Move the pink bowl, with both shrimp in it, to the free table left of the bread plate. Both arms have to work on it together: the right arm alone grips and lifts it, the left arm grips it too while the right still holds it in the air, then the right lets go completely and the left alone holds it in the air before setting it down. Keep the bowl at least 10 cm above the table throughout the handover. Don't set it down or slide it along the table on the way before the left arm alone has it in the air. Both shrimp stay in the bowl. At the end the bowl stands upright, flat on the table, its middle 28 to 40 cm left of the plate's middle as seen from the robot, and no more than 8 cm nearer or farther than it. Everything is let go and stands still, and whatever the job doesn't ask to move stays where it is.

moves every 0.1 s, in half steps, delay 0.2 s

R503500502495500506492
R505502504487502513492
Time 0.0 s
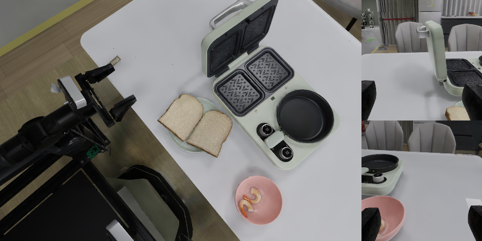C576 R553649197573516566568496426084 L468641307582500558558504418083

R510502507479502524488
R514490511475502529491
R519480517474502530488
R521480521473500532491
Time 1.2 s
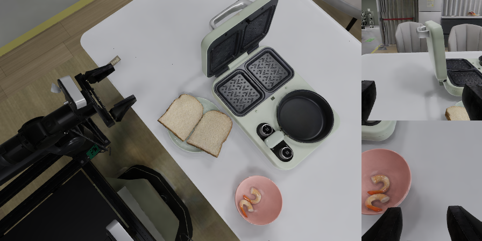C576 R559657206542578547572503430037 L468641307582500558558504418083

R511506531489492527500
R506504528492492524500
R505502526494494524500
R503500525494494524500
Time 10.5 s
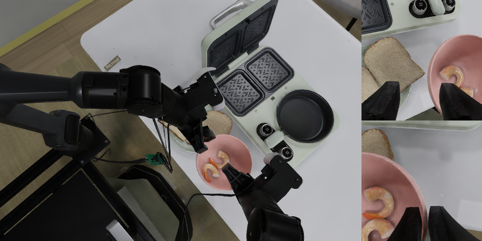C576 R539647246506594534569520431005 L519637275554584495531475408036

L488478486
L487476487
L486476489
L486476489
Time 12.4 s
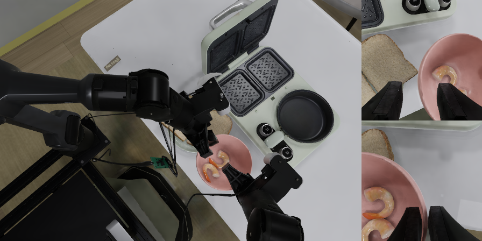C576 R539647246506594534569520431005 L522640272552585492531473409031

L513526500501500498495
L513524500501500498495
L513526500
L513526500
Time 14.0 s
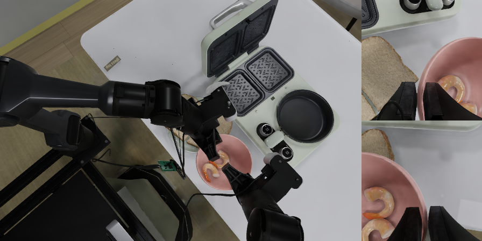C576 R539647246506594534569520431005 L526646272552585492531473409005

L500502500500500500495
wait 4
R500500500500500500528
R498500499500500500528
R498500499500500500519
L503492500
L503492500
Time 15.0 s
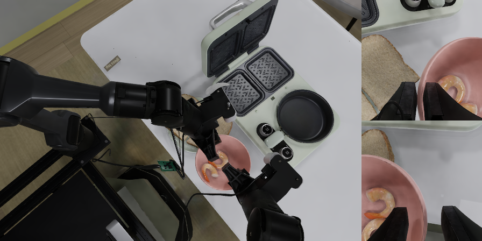C576 R539647246506594534569520431031 L525648272551586492530473409005

L503492500
L502492501
R499482489 L502494501
R499464479 L503494500
R503450457504500495537 L501494498
R508446441506502492537 L500494500
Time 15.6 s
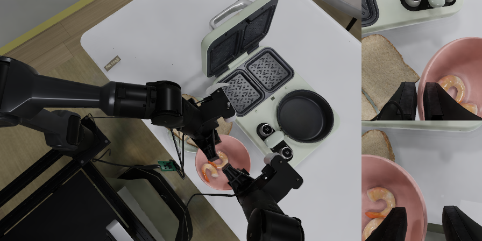C576 R539644246507594535569521431032 L525648272551586492530473409005

R513450437507504490522
R521468427509506485519 L491498511
R528480421511506479515 L481498521
R531488428513506477508 L475500526
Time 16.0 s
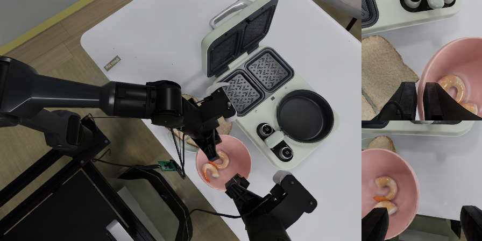C576 R539634237511590542569524431075 L526647272552585492531473409005

R532492439509504482500 L459504539500498503495
R533496447505504486500 L447508552
R528502461503502490500 L451510548500498503495
R517508481 L447512550499496504495
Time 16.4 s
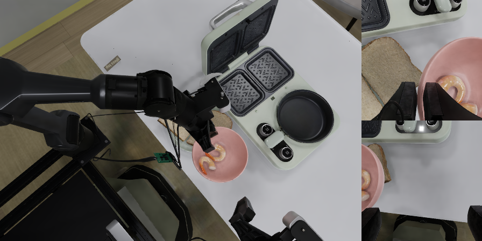C576 R543630224522585548568522431082 L521645279554584493532472410005

R510512497 L441512553499492504495
R508512506 L436512557498490506495
R507512508 L452514539498494506495
R507512508 L452516539497492508495
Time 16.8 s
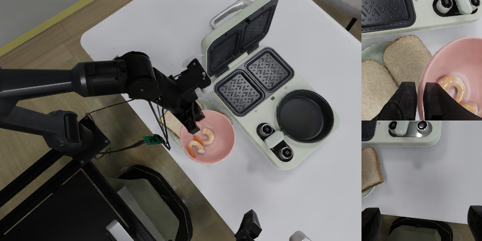C576 R545630221524583550569521431082 L513644289555584497537473411005

R507512508 L447518545497490508495
R506510505 L438518554497486508495
R506510505 L452518536497490508495
R503506502 L453520535494488508495
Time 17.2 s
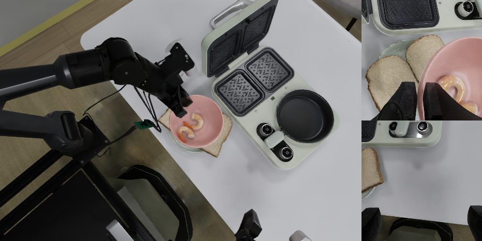C576 R545630221524583550569521431082 L506644299555584502543474414005

R500504503 L448520541494486508495
L440522552494482508495
L456522534494488508495
L456522534492488507495
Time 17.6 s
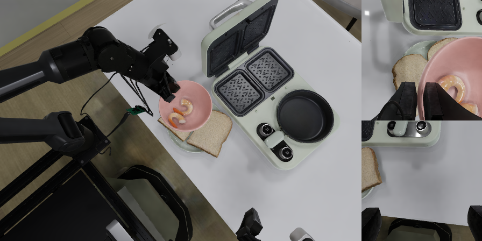C576 R546631222524584549569521431082 L498644308554584508552475418005

L451522541491484508495
L442524549490480507495
L458524531490486507495
L458524531491486505495
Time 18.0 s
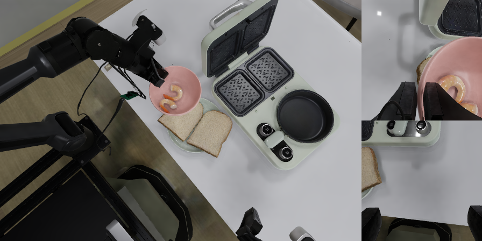C576 R546631222524584549569521431082 L490644318552584515561476424005

L453526537489484504495
L443526547489480504495
L460524529489486504495
L462528529486488505495
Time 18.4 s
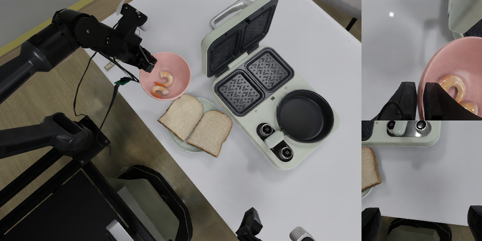C576 R546631222524584549569521431082 L482644327550584522569477431005

L458532535486486505495
L449534549485482503495
L466528534486486502495
L468528536487488500495
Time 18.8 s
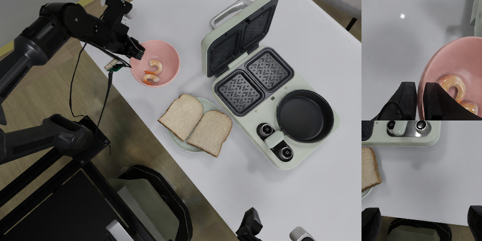C576 R546631222524584549569521431082 L474645335545585527576479439005

L464528540488486499495
L454532553488484499495
L469528537488488499495
L471530541491488498495
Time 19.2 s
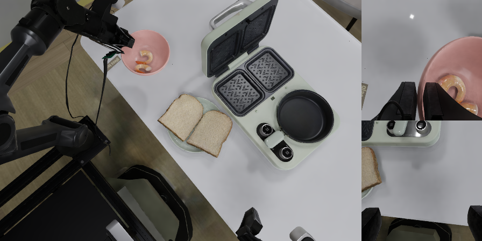C576 R546631222524584549569521431082 L466648343542586530582479447005

L466534547492488497495
L457538555492486497495
L471532541492490497495
L475540536492492497495
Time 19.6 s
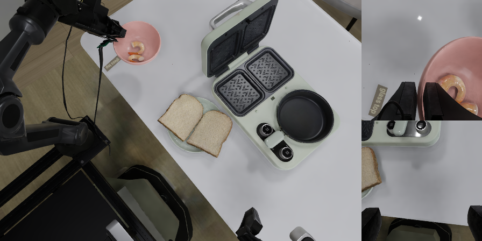C576 R546631222524584549569521431082 L459651352539586533586479454005

L472550539491494495495
L465560546491492495495
L477548530492494494495
L487550520494496495495
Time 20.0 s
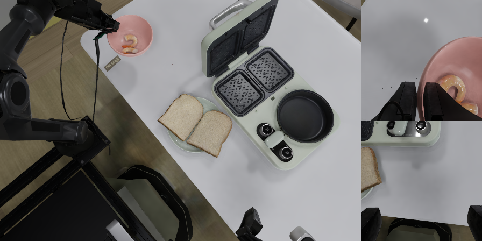C576 R546631222524584549569521431082 L453657360536586535589480458005

L494554511494500495495
L495560506492500494495
L497560500490500493495
L501552496490500493495
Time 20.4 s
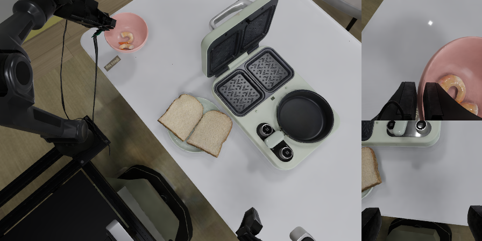C576 R546631222524584549569521431082 L449663365535586537589481460005

L505540491490500493495
L508534486490500493495
L511534483489500494495
L509534482489502494495
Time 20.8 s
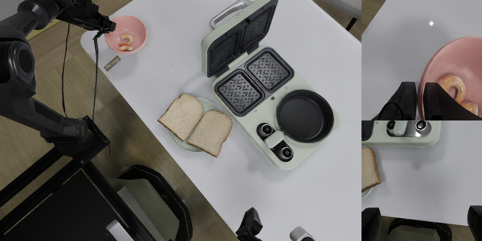C576 R546631222524584549569521431082 L448668367535586537590480460005

L510534480489502494495
L513534480490502493496
L512534481490502493495
L513528480490502493495
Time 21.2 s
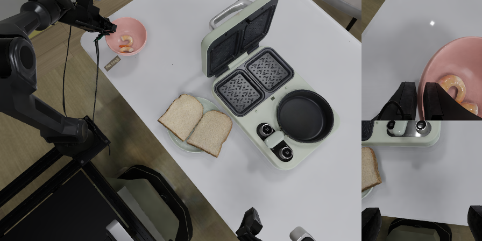C576 R546631222524584549569521431082 L448671367535586538590481460005

L511520479488502493495
L511516479488502493496
L513516477489500491495
L511514479489502491496
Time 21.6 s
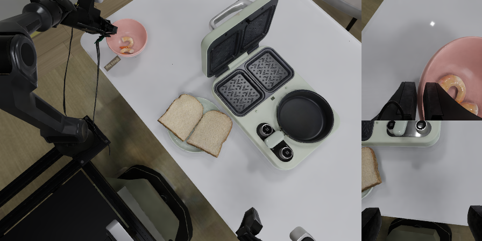C576 R546631222524584549569521431082 L448673368535586538590481460005

L511514479489502494496
L511512479489502494496
L511510483492502494495
L510506487495502496496
L505502494
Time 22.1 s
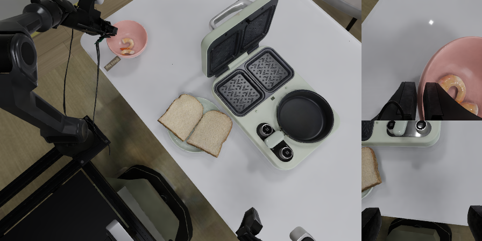C576 R546631222524584549569521431082 L448674366537586535589478461005

hold
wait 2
L500506500
L500512500
L500510500
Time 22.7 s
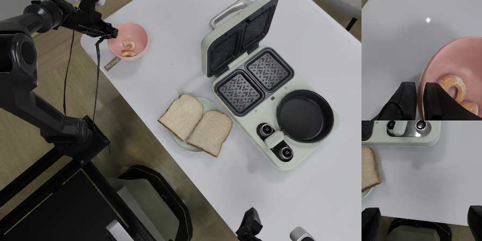C576 R546631222524584549569521431082 L449675365537586534589477461005

L499514502
L498514503
L496512505
L496512505
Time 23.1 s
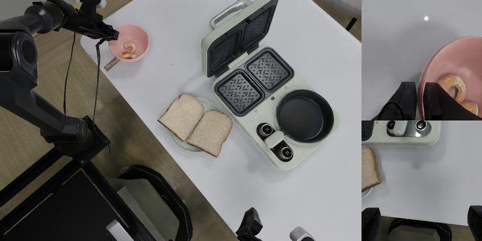C576 R546631222524584549569521431082 L449677364539586533588475460005

L498514506
L496512505
L495514506
L496516505
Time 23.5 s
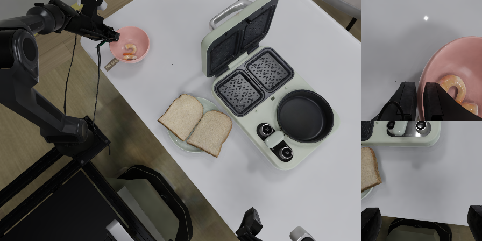C576 R546631222524584549569521431082 L449678364539586533588475460005

L496512505
L495516504
L494520501
L494520501
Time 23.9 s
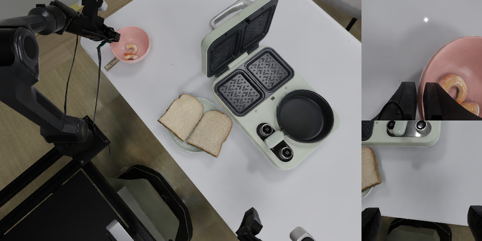C576 R546631222524584549569521431082 L450679365539585534588475461005

L500500500500500500496
L500500500
hold
hold
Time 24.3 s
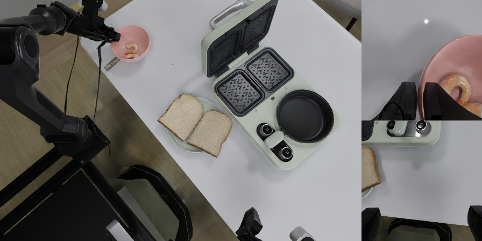C576 R546631222524584549569521431082 L450680366539585535589475461005

L497502500502500501528
L497502500502500501528
L497502500502500501519
hold
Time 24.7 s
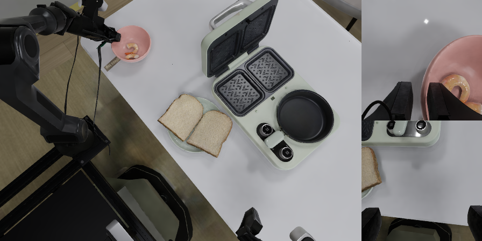C576 R546631222524584549569521431083 L450680366539585535588475460029

hold
hold
hold
L490480493500500500505
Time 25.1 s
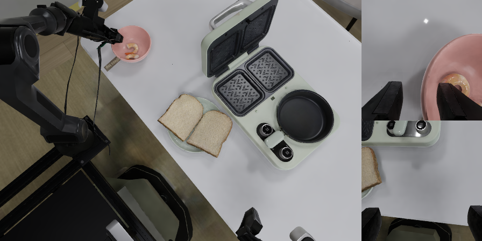C576 R546631222524584549569521431083 L450680365539585535588475460031

L484458485500500500505
L471420475500500500540
L465392463497502500540
L470390470497502500533
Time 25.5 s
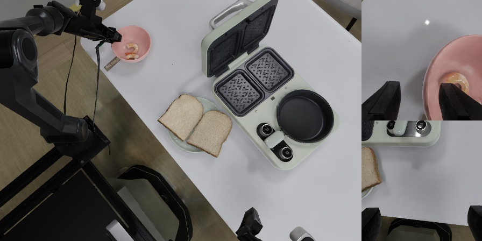C576 R546631222524584549569521431083 L447675364539585536589476461050

L476400476499500502514
L485440486499500502505
L492470494
L496490499
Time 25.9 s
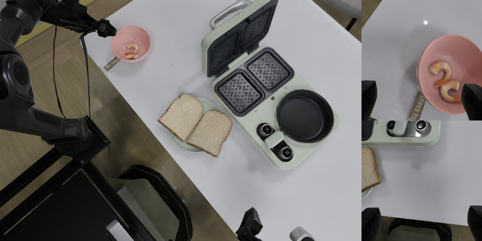C576 R546631222524584549569521431083 L444659360540585535588475460082

L495494504
L496494505
L496492505
L498494503
L499496502
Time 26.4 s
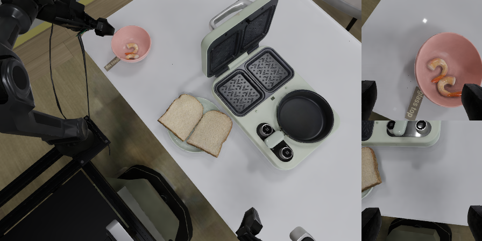C576 R546631222524584549569521431083 L443658359539585534588475460082

hold
hold
hold
hold
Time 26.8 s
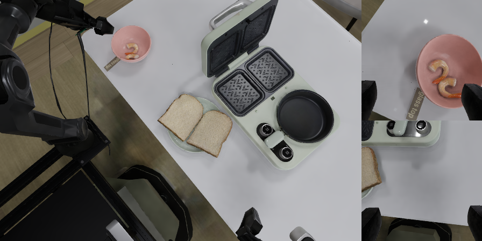C576 R546631222524584549569521431083 L443658360539585535589476461082

hold
hold
hold
hold
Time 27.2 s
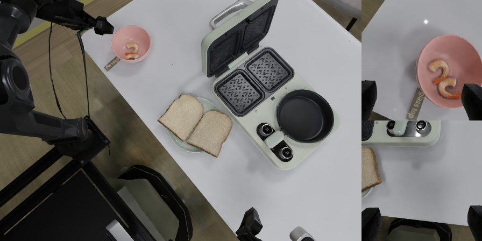C576 R546631222524584549569521431083 L443658360539585535589476461082

hold
hold
hold
hold
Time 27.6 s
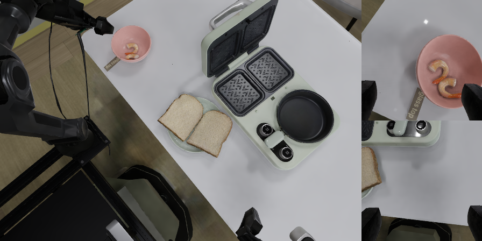C576 R546631222524584549569521431083 L443658360539585535589476461082

done
